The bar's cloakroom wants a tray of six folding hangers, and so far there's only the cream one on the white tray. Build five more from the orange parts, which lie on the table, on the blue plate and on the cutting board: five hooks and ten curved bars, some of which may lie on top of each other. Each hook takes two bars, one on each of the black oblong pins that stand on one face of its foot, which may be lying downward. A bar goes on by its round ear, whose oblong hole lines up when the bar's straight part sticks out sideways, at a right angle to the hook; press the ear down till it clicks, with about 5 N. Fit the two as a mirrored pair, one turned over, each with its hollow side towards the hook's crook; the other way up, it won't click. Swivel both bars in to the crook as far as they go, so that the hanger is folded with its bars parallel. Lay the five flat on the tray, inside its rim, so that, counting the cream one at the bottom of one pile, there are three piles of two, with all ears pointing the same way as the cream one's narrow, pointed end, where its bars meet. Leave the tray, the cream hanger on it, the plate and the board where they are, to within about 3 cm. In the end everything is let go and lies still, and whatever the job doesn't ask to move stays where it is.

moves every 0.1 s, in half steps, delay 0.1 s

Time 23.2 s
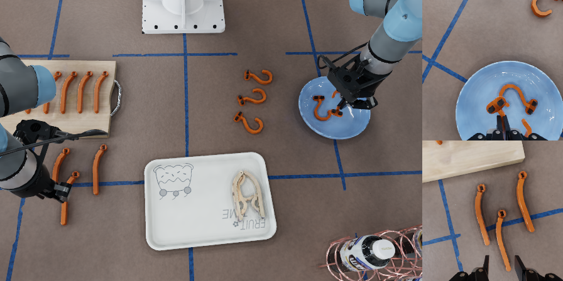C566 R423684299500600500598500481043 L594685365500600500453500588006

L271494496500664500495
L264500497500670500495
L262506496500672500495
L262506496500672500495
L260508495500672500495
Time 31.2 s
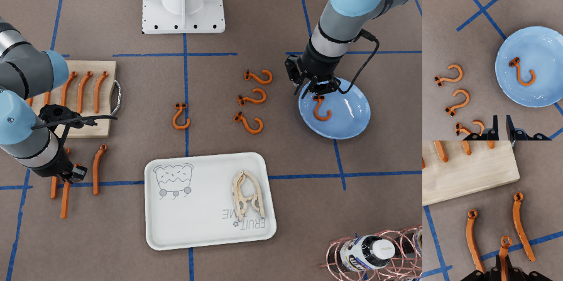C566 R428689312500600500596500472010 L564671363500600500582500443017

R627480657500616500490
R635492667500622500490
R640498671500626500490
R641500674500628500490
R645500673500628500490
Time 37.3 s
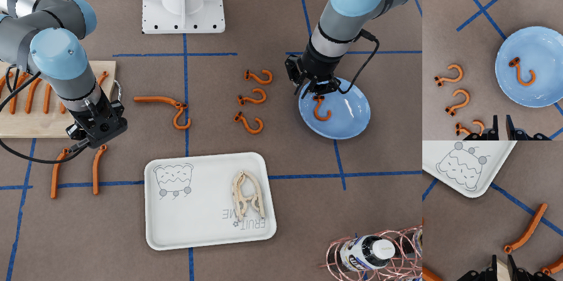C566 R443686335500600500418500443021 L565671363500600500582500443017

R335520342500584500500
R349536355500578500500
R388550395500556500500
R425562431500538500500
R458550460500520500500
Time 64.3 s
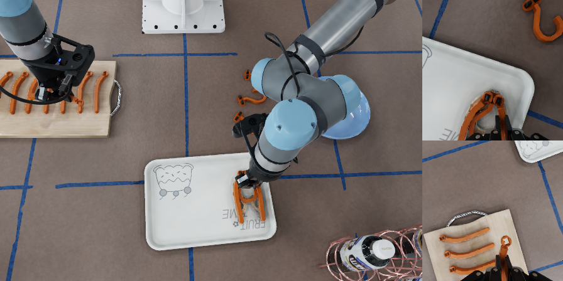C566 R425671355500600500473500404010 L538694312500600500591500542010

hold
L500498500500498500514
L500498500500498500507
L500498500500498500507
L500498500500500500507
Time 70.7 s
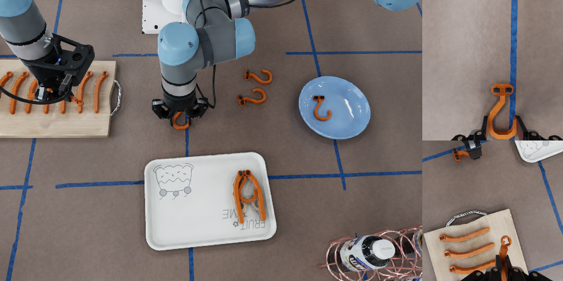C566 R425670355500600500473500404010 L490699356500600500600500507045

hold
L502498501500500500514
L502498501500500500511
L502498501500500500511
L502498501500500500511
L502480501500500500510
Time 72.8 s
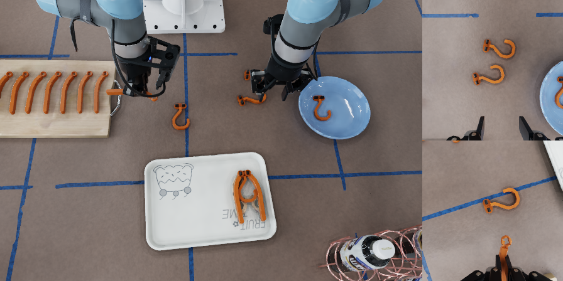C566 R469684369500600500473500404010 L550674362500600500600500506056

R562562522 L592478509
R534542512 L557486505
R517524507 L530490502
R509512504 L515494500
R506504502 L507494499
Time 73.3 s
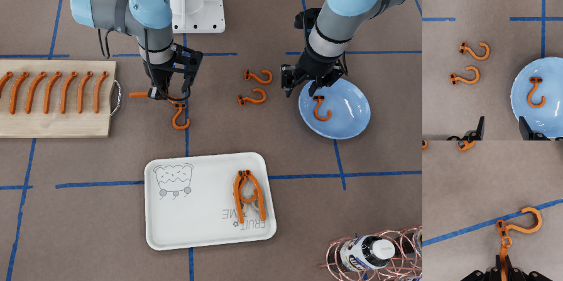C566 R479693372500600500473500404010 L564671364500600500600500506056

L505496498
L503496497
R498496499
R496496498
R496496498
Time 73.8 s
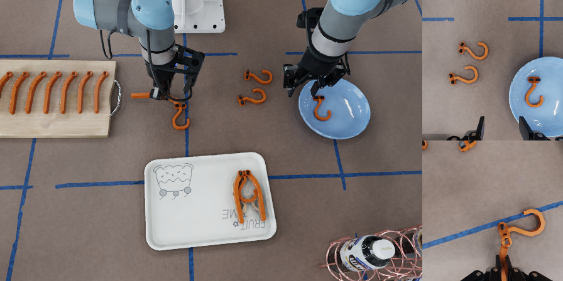C566 R479694373500600500473500404010 L565670363500600500600500506056

R496496498
R496498498
R496500498
hold
hold
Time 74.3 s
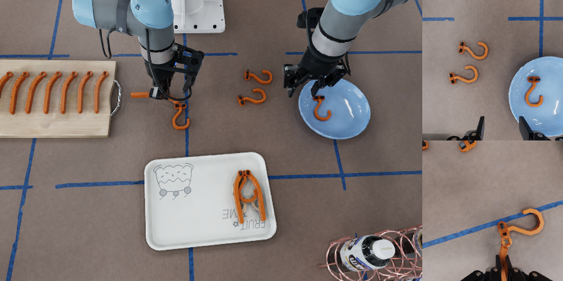C566 R479693373500600500473500404010 L565670363500600500600500506056

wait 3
R503502497500498500490
R505502493500496500490
R505506493
R507508494
R506510496
R505512498
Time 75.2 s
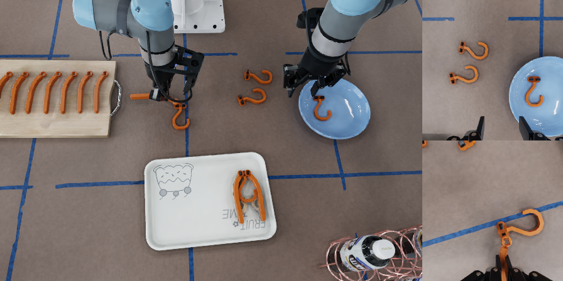C566 R479694372500600500474500403010 L565670363500600500600500506056

R504516500
R504520500
R504520502
R504520502
R503518503
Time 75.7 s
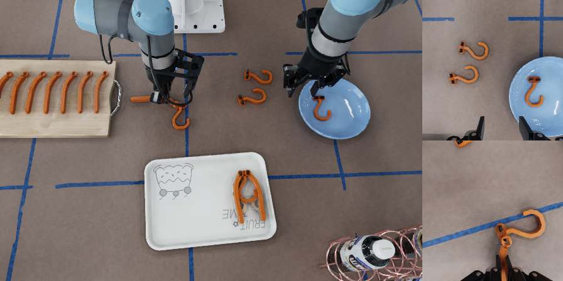C566 R479696371500600500474500403010 L565670363500600500600500506056

R504516502
R503512503
R503508503
R503504503
R503504503
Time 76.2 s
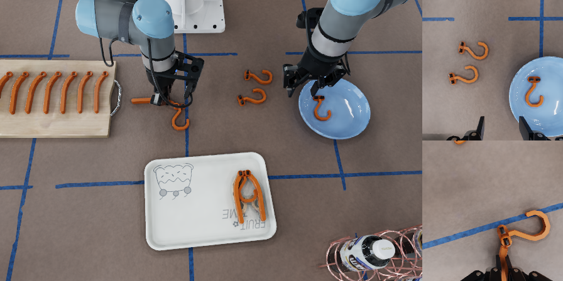C566 R479698371500600500475500403010 L565670363500600500600500506056

R503504503
R501504503
R501504503
R500504504
R500504504
R500504504
R500504504
R500504504
R500504504
R500500504501500503514
R500498504501500503511
R500498504501500503511
R500498504502500501511
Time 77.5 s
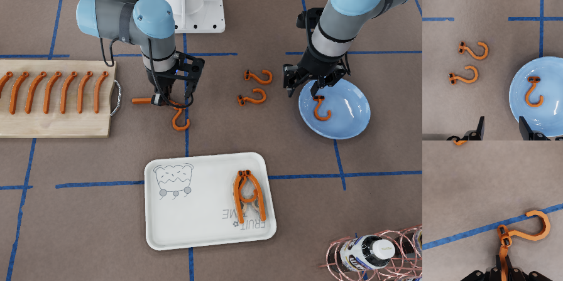C566 R479698371500600500474500403011 L565670363500600500600500506056

R501480503500500500508
R503460503
R476422505500508500523
R445392507500516500523
R386404512500534500523
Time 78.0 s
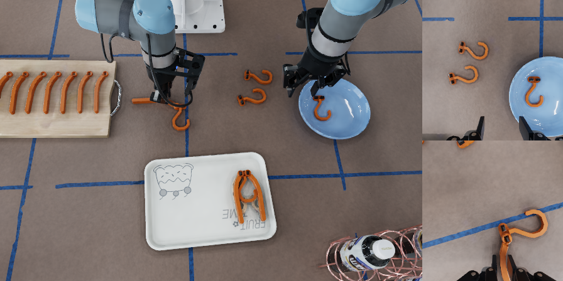C566 R479694372500600500474500404021 L565670363500600500600500506056

R337426519500548500523
R298452524500560500512
R277468528500568500500
R265478530500572500500
R261482530498574499500
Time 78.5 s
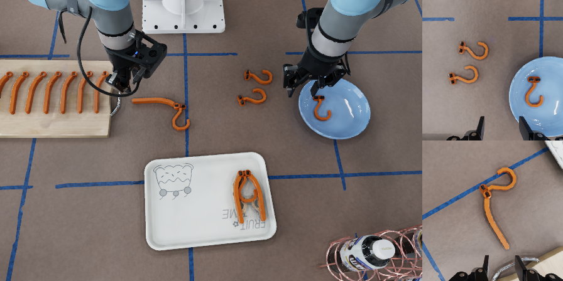C566 R455684375500600500451500413043 L565670363500600500600500506056

R258484531498574499500
R258484531498574499500
R258484531500574500500
R258486531500574500500
R257486533500574500500
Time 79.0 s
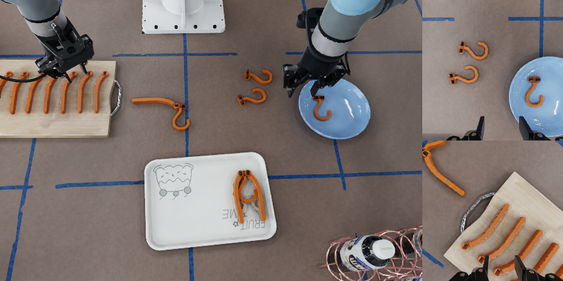C566 R419682379500600500422500438043 L565670363500600500600500506056

R257486533500574500500
R263486531500572500500
R269486532500570500500
R308488527500558500500
R347490522498546499500
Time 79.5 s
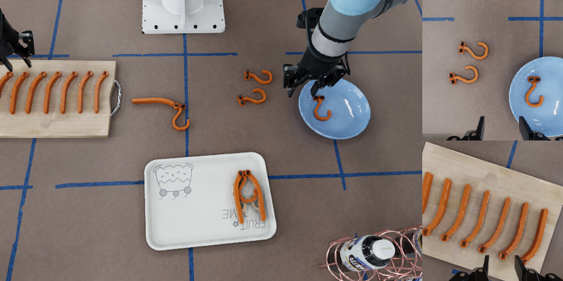C566 R383681384500600500404500471043 L565670363500600500600500506056

R398492515500530500500
R438496508500518500500
R465498505500510500500
R482500501
R491500501
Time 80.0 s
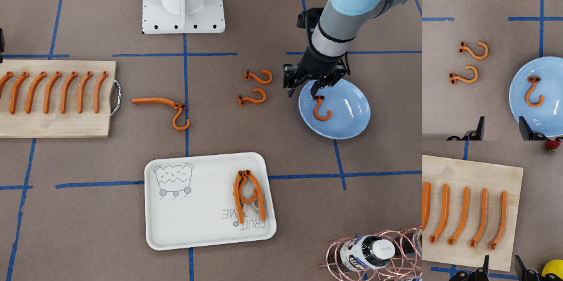C566 R368679386500600500401500486043 L565670363500600500600500506056

R496500500
hold
hold
hold
hold
R502506486500500500480
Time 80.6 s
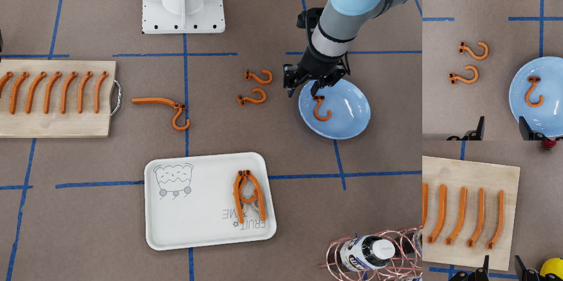C566 R367679386500600500401500487043 L565670363500600500600500506056

R504512471500500500480
R508524436500500500480
R512536405
R514546380500500500490
R515552363
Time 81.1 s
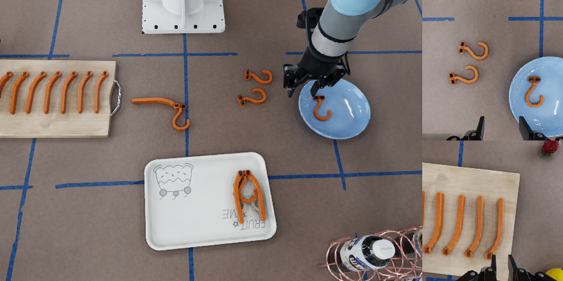C566 R367682380500600500401500488023 L565670363500600500600500506056

R514552382
R512550405
R509538439
R507524464
R506514481
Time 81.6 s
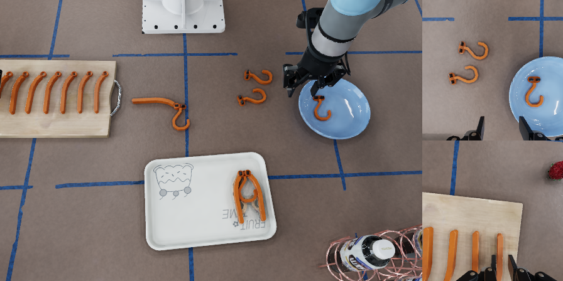C566 R368690363499600500401499488023 L565670363500600500600500506056

R505506489
R504502495
R503500497
hold
hold
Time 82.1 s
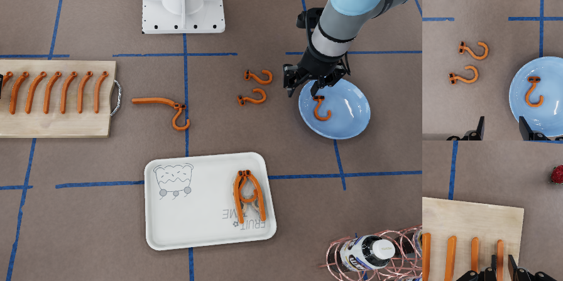C566 R369691362500600500401500488023 L565670363500600500600500506056

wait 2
R500506500 L487490501496494509488
R501514498 L472480499492488518488
R503520499500498500500 L434452498483470545488
R503524499 L399426496476454570490
R502520501 L364398496479440600500
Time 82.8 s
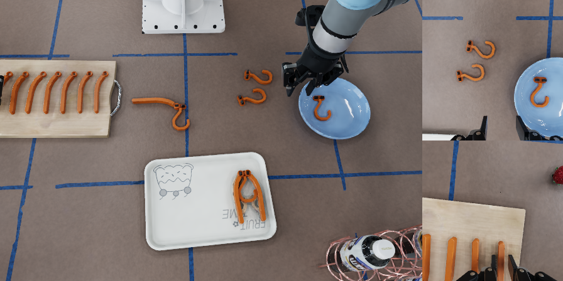C566 R369692362500600500401500487023 L561668363492600496599508512046

R502514501 L340376497487432623500
R502510501500498500489 L325362501503434640500
R500506500500498500489 L319354505520438652500
R499504502500500500476 L316346508541450659500
R499502502500500500476 L311340508556462668500
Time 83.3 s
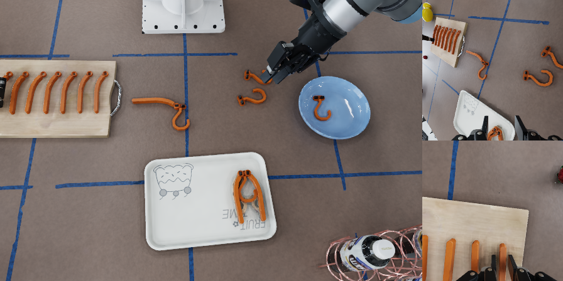C566 R370694362500600500401500486020 L539652361443580479571560537044

R499502502500500500483 L312338511572480666500
R499500502500500500487 L314338512583498666500
R499484502500500500490 L342358513577510644500
R499468502500500500490 L370378514570518621500
R522426501501504492490 L409410515554518588500
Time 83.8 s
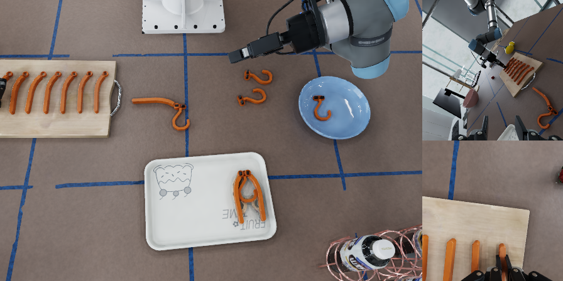C566 R370694362500600500401500486009 L512631361404523485508576565044

R545388497503506484490 L442442512537516557500
R594376494506514466490 L469468511520510530500
R638374494508518451490 L484486506511506515500
R673382493509524439490 L491494505506504507500
R697388491510526430490 L494498504
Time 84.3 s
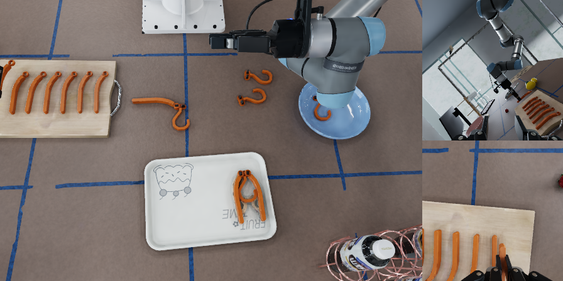C566 R379680362512599502401512491009 L506624362400501493496566575044

R708390491512526427490 L497500503
R711394490515526424490
R713394491520526424490
R713394491522524424490
R712394493524522423490
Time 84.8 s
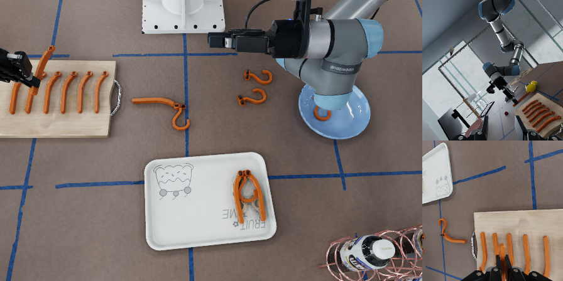C566 R410664360549587503413548506009 L505624362400500494496565576044

R714394494526522424490
R713394496526520424490
R713394496529520423490
R714394494530516424490
R714392494531514422490
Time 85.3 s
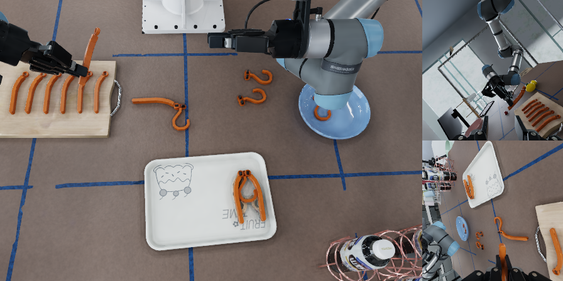C566 R442649358579561505439576523009 L505624362400500494496565576044

R714392494533510423490
R714392494533508423490
R705394494534508425490
R699398494533506429490
R661416495527504442490
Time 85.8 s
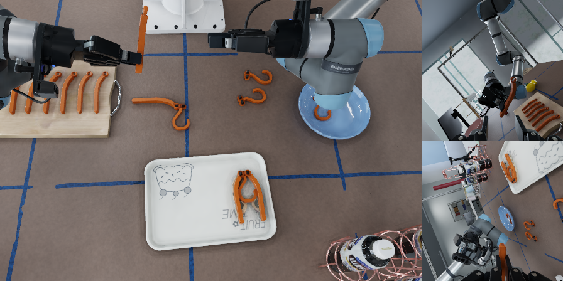C566 R474634357597525507475588540009 L505624363400501494496565576044

R628432496522504453490
R584454497515502470490
R551472498509502480490
R529484499505500489490
R515490500
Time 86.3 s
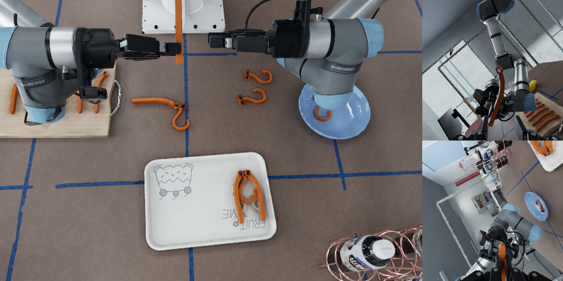C566 R492625356600502506496587549009 L505624363400500494496565576044

R506494501
R504496500
hold
hold
hold
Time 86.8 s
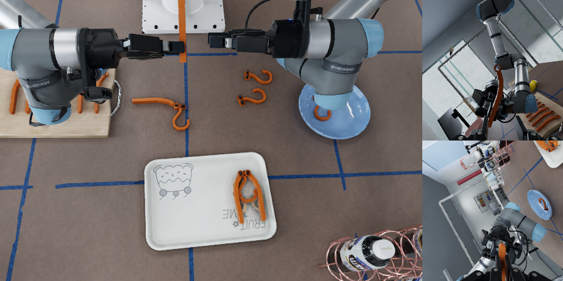C566 R494624356600500506497587550009 L505624362400500494496565576044

hold
L492492508500500500481
L485482515499502502481
L465458537499504502481
L448440556501508503490
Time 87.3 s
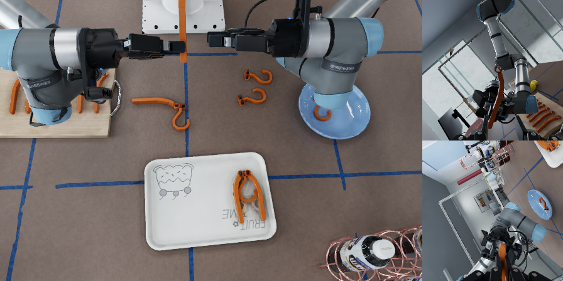C566 R494624356600500506497587550009 L504623363400500494496565576038

L435442555502508501493
L428452547502506501500
L433468534
L440480522
L460490513
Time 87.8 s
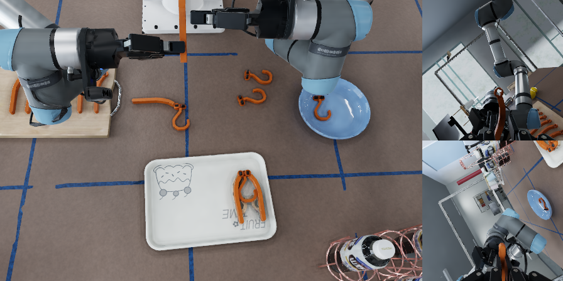C566 R494624357600500506497587550009 L495615369400500497498565576025

L475494509
L484498506
L491498505
L494500504
L496500505
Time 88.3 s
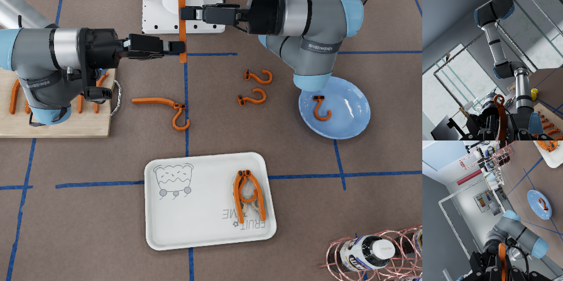C566 R494624356600500506497587550009 L492614370400500497498565576025

L498500504500502500489
L498500504500502500489
L499500502500502500475
L499500502500500500475
L500502500500500500484
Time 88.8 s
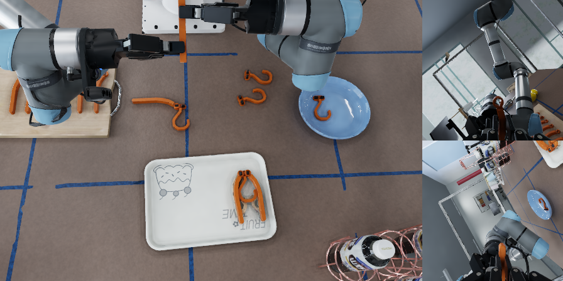C566 R494624356600500506497587550009 L491614370400499498498565576016

L501502498500500500486
L503502499500500500490
L503502499500500500490
L501502498500500500490
hold
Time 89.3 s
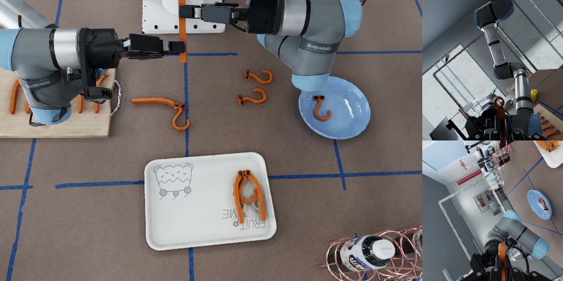C566 R494624356600500506497587550009 L491614370400499498498565576011

R500500500500500500514
R500500500500500500514
R500500500500500500514
R500500500500500500514
R483500499500500500511
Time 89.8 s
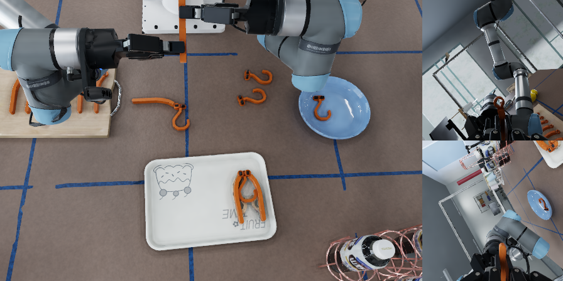C566 R494624356600500506497587550018 L491614370400499498498565576011

R468500499
R426514501487498505500 L518498499
R390528503472496510500 L537498501
R390564512435490524500 L580522497514496482490
R402598521401484538500 L617544496527492463490
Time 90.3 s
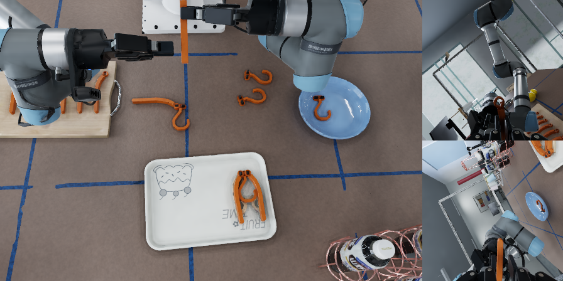C566 R486625356600502507495589546023 L493615370400500498498564576011

R419626531374476546500 L645584491548486434490
R435644535356468551500 L665614486565482410490
R441654540351454554500 L676636484575472395490
R445660542347442556500 L684648483580462384490
R445668546347428558500 L689654485579452382490
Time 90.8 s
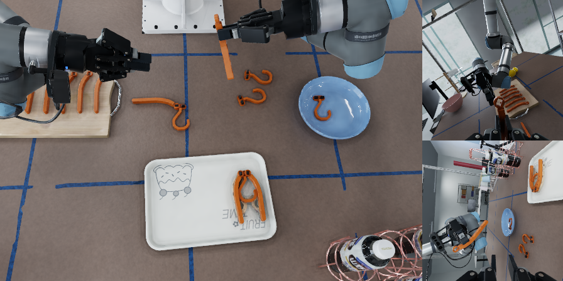C566 R475642360596528508473595487023 L513628368407535495511542590011

R443674547343418561500 L694656485576442378490
R439682550345402562500 L697656487568432377490
R437688551346386565500 L702658486561424374490
R436694553350376566500 L704658487550418373490
R433698554355370569500 L707658489543414370490
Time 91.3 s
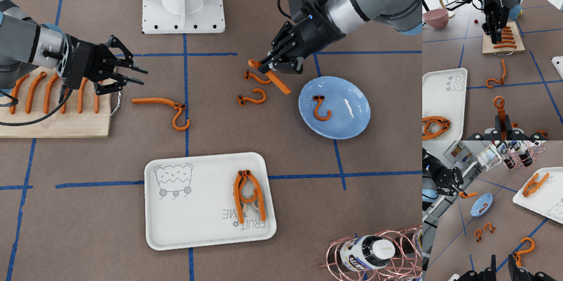C566 R469661364583556508467560427023 L538650365443582495497504600011

R441682546378384561500 L683636496534424386490
R448666541399400553500 L654612501524436404490
R457634534425420542500 L611574504517456431490
R467598525448442530500 L569542506509474458490
R478560517471464518500 L535520504505486478490
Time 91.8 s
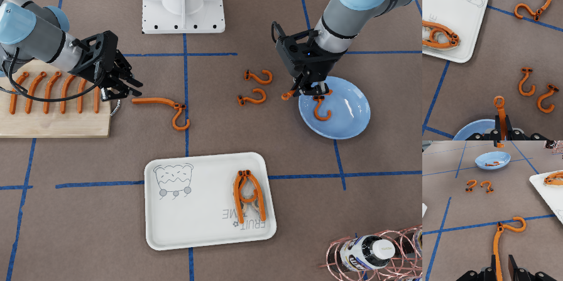C566 R463682369563578506498509400023 L561669363493600499462498593011

R489532511485480509500 L516508503502494490490
R494516508494490504500 L506504502
R498508506
R498504506
R498504504
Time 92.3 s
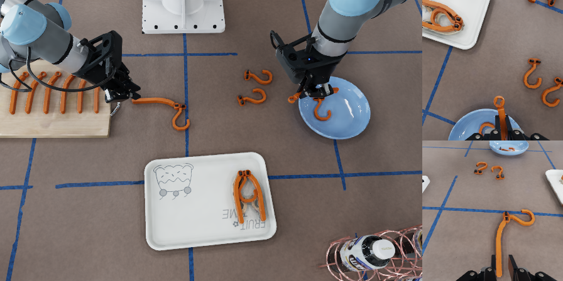C566 R462688370558582505509500400023 L565671363500600500458500591011

hold
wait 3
R503512499 L484502502
R506526501 L468506504
R508540501 L424518511
R511550500500498500500 L384528518
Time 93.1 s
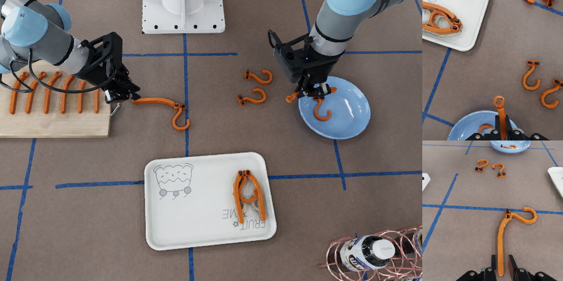C566 R461690371557582506510500400023 L563671364500600500459500591011

R509546499 L344538524
R504542500 L314544529
R504528500 L297548533
R503516499 L288548533
R503508499 L283550535
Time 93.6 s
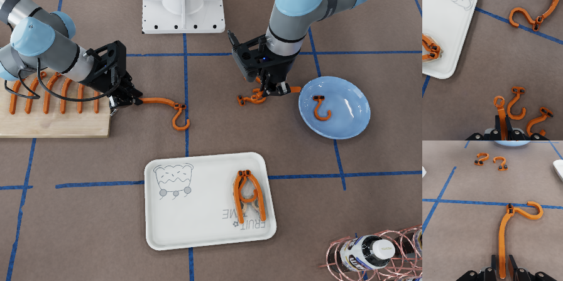C566 R462696371557582506510501401023 L539676367499600500459500591011

R503502499 L281550534
L292560533
R503498499 L306572530
L357574524
L403576517
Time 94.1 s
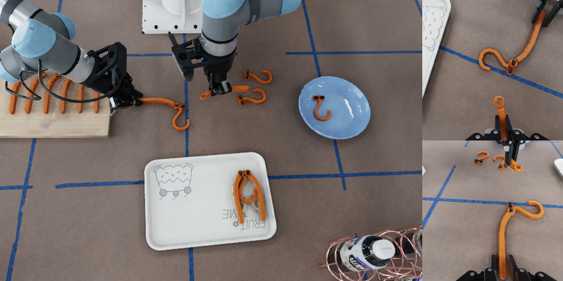C566 R462697371557582506510500401023 L508685372500600500459500591011

L446556509
L472538505
L487522501
L494512499
L498506499
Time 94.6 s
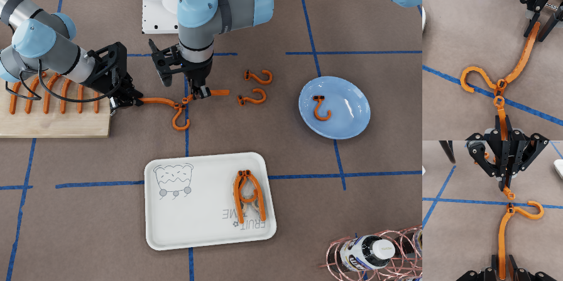C566 R462697371557582506510500401023 L499692373500600500459500591011

hold
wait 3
L496502498
L493502497
L493506497
L494510498
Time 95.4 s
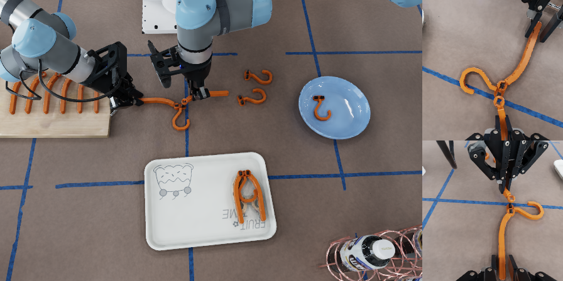C566 R462697371557582506511500401023 L498693373500600500458500591011

L496512498
L498514499
L498518499
L498522499
L500522500
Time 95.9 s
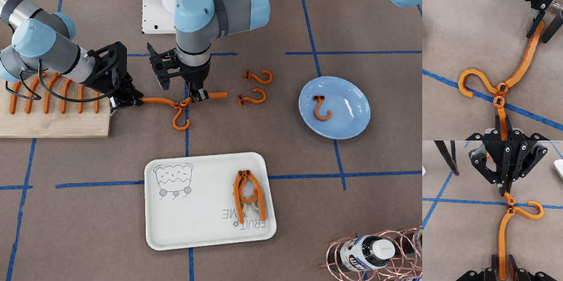C566 R462697371557582506511500401023 L498695373500600500458500591011

L500522500
L499520502
L499518502
L499514502
L500510500
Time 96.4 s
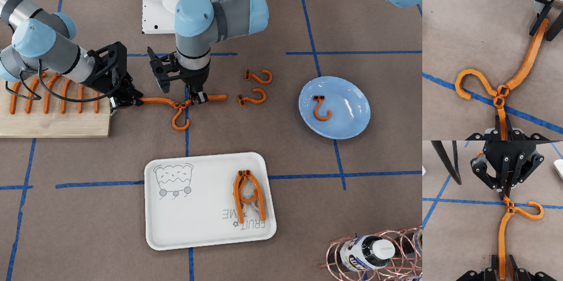C566 R462697371557582506510500401023 L497698373500600500458500591011

L502508501
L504506502
L506506502
L506506502
L506506502
L506506502
L506506502
L506506502
L506506502
L506506502
L506506502
L507504499501512498490
L507502494501528498490
L510498482501568498490
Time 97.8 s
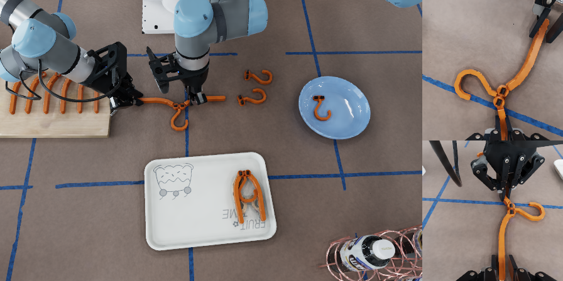C566 R462697371557582506510500401023 L497698373499600500460500592011

L510494472501604498490
L508494460501638498490
L504496454500662500490
L495496450500676500490
L488496447500684500490
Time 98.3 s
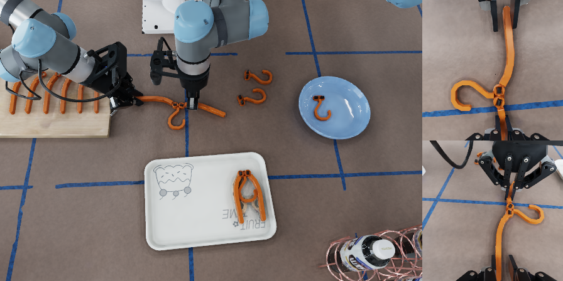C566 R462697371557582506510500401023 L498698369500600500513499599011

L478496449500690500490
L471496451500698500490
L460498450500704500490
L451498451499710502490
L443498456499716502490
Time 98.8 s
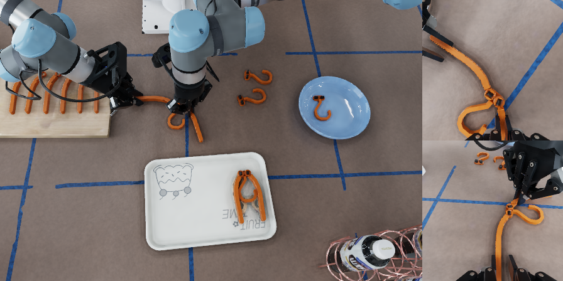C566 R462697371557582506510500401023 L495698363501600500584499555011

L435498459501722503490
L428496469500728500490
L422496480500734500490
L423496493500734500490
L421496506500734500490
